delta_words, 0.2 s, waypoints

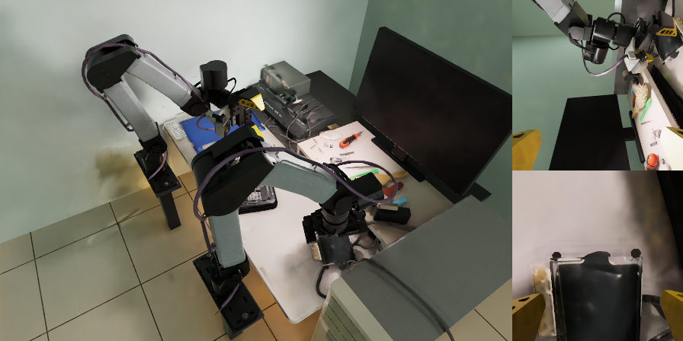R 195 745 472, 17 96 22, 97 -20 10, 94. L 5 570 703, 70 1 -72, -1 100 0, 94. Camera 787, -1 73 68, 100 1 0

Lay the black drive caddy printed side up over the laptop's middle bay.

R left 1 down 21 near 1 tipnear 1 cw 1 tipleft 1 close 1 L right 0 tipaway 0 open 1
